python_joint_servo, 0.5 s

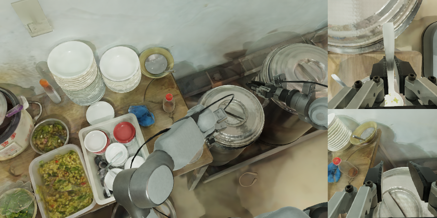R joints -148 9 118 118 117 -27 11, 530 -345 228, 81 31 -50, 12 -92 -37, 36. L joints 115 89 -78 -91 -100 37 29, 428 -117 93, 0 -22 -98, -100 -2 0, 9. Camera 162 212 1280, 36 -17 -92, -42 -91 0
right.servo_j([-2.589, 0.163, 2.060, 2.053, 2.047, -0.473, 0.196])
right.gripper.move(0.036)
left.servo_j([2.014, 1.545, -1.369, -1.586, -1.741, 0.637, 0.510])
left.gripper.move(0.009)

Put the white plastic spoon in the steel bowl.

right.gripper.move(0.037)
left.servo_j([2.009, 1.549, -1.360, -1.586, -1.744, 0.632, 0.510])
left.gripper.move(0.023)
